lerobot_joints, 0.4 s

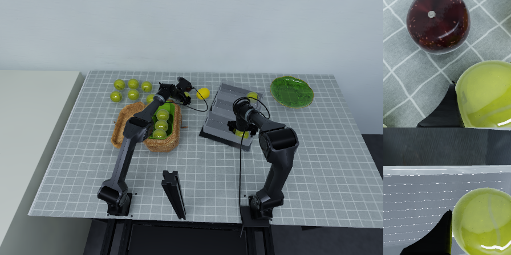R joints 14 109 -69 -15 58 41, 341 -258 53, 3 -24 -97, -32 -92 22, 77. L joints -20 149 -132 -11 45 25, 583 52 22, 44 -31 -84, -63 -77 -5, 62. Camera -166 -21 934, 52 2 -86, 3 -100 -1
{"right_j1.pos": 13.9, "right_j2.pos": 109.2, "right_j3.pos": -68.7, "right_j4.pos": -15.5, "right_j5.pos": 57.7, "right_j6.pos": 41.1, "right_grip.pos": 77, "left_j1.pos": -19.6, "left_j2.pos": 149.0, "left_j3.pos": -132.4, "left_j4.pos": -11.2, "left_j5.pos": 45.3, "left_j6.pos": 24.9, "left_grip.pos": 62}

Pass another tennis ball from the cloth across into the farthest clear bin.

{"right_j1.pos": 14.4, "right_j2.pos": 104.3, "right_j3.pos": -79.7, "right_j4.pos": -7.9, "right_j5.pos": 69.5, "right_j6.pos": 35.0, "right_grip.pos": 80, "left_j1.pos": -19.6, "left_j2.pos": 148.3, "left_j3.pos": -131.8, "left_j4.pos": -11.4, "left_j5.pos": 45.4, "left_j6.pos": 25.2, "left_grip.pos": 30}
